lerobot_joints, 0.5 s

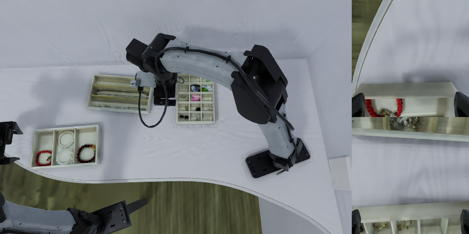R joints 39 125 103 -68 2 -29, 332 -46 63, 3 -2 -100, 93 -38 3, 97. L joints 28 111 83 -62 0 -46, 317 484 67, 1 0 -100, 96 -27 1, 83. Camera 32 -5 749, 28 -5 -96, -33 -94 -5
{"right_j1.pos": 39.3, "right_j2.pos": 125.0, "right_j3.pos": 103.3, "right_j4.pos": -67.6, "right_j5.pos": 1.9, "right_j6.pos": -28.5, "right_grip.pos": 99, "left_j1.pos": 28.5, "left_j2.pos": 110.9, "left_j3.pos": 83.5, "left_j4.pos": -62.1, "left_j5.pos": 0.1, "left_j6.pos": -45.8, "left_grip.pos": 84}

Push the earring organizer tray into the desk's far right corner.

{"right_j1.pos": 39.5, "right_j2.pos": 125.4, "right_j3.pos": 102.4, "right_j4.pos": -66.5, "right_j5.pos": 1.8, "right_j6.pos": -29.3, "right_grip.pos": 100, "left_j1.pos": 28.7, "left_j2.pos": 112.0, "left_j3.pos": 83.4, "left_j4.pos": -61.2, "left_j5.pos": 0.1, "left_j6.pos": -45.8, "left_grip.pos": 84}
